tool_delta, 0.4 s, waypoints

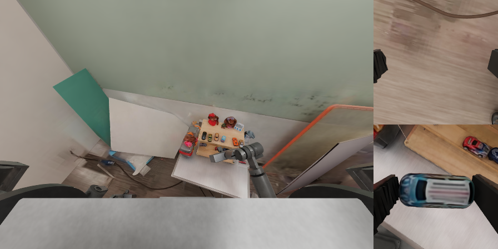R 211 801 377, -13 90 41, 96 1 29, 65. L -528 1279 201, 1 98 21, 100 -1 0, 96. Base. Camera 1006, 0 77 64, 100 0 0

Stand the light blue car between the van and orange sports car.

R519520440521500457496 L500500500500500500499 B500500500
